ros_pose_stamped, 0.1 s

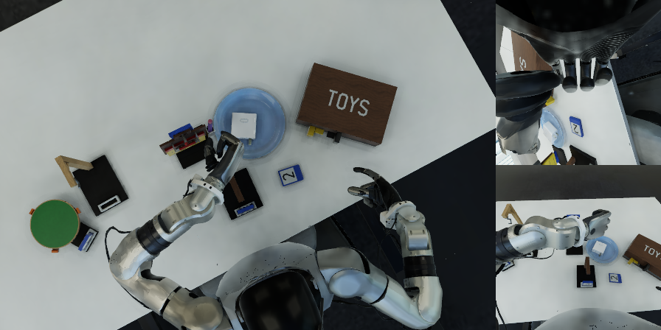R 120 -261 89, 64 76 -11, -36 42 83, 81, tips -15 -45 139, -18 -143 131, 5 -76 88, 19 -80 86, 30 -85 75. L 330 -17 219, 87 10 -48, 5 -99 -11, 21, tips -1 79 134, -4 114 133, 7 79 84, 22 81 85, 36 82 77. Camera 183 -22 1339, 6 -3 -100, -40 -92 0
right_pose: {position: {x: 0.1204, y: -0.2609, z: 0.0892}, orientation: {x: 0.044, y: 0.743, z: 0.536, w: 0.398}}
right_gripper: {position: 0.0805}
right_thumb: {thumb_x: -0.0152, thumb_y: -0.0448, thumb_z: 0.1389}
right_index: {index_x: -0.0183, index_y: -0.1434, index_z: 0.1315}
right_middle: {middle_x: 0.0051, middle_y: -0.0760, middle_z: 0.0875}
right_ring: {ring_x: 0.0192, ring_y: -0.0796, ring_z: 0.0856}
right_little: {little_x: 0.0303, little_y: -0.0848, little_z: 0.0752}
left_pose: {position: {x: 0.3297, y: -0.0166, z: 0.2193}, orientation: {x: -0.861, y: 0.007, z: -0.504, w: 0.062}}
left_gripper: {position: 0.0214}
left_thumb: {thumb_x: -0.0013, thumb_y: 0.0789, thumb_z: 0.1337}
left_index: {index_x: -0.0036, index_y: 0.1137, index_z: 0.1335}
left_middle: {middle_x: 0.0067, middle_y: 0.0787, middle_z: 0.0845}
left_ring: {ring_x: 0.0216, ring_y: 0.0810, ring_z: 0.0846}
left_little: {little_x: 0.0356, little_y: 0.0819, little_z: 0.0770}

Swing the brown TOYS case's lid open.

right_pose: {position: {x: 0.1286, y: -0.2704, z: 0.0933}, orientation: {x: 0.128, y: 0.691, z: 0.586, w: 0.402}}
right_gripper: {position: 0.0840}
right_index: {index_x: -0.0183, index_y: -0.1433, index_z: 0.1315}
right_middle: {middle_x: 0.0051, middle_y: -0.0759, middle_z: 0.0877}
right_little: {little_x: 0.0303, little_y: -0.0849, little_z: 0.0751}
left_pose: {position: {x: 0.3295, y: -0.0168, z: 0.2193}, orientation: {x: -0.861, y: 0.007, z: -0.504, w: 0.062}}
left_gripper: {position: 0.0244}
left_thumb: {thumb_x: -0.0011, thumb_y: 0.0797, thumb_z: 0.1334}
left_index: {index_x: -0.0034, index_y: 0.1128, index_z: 0.1333}
left_little: {little_x: 0.0356, little_y: 0.0819, little_z: 0.0769}
